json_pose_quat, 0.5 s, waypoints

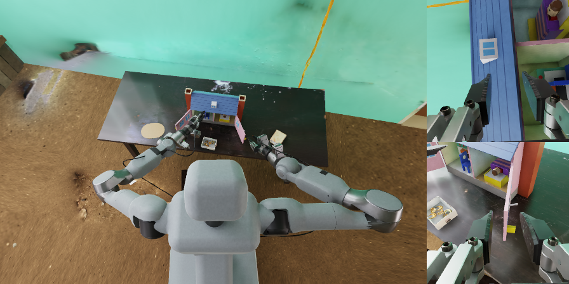R 456 -202 191, 78 38 -50, 44 -90 -1, 31. L 636 57 153, 78 -63 0, 0 0 -100, 31. Camera -142 7 1274, 47 -1 -88, 0 -100 1
{"right": {"position": [0.456, -0.202, 0.191], "rotation": [0.114, -0.846, -0.192, -0.485], "gripper": 0.031}, "left": {"position": [0.636, 0.057, 0.153], "rotation": [0.304, -0.305, 0.639, -0.637], "gripper": 0.031}}

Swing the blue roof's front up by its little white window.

{"right": {"gripper": 0.032}, "left": {"position": [0.656, 0.052, 0.173], "rotation": [0.303, -0.304, 0.639, -0.639], "gripper": 0.032}}
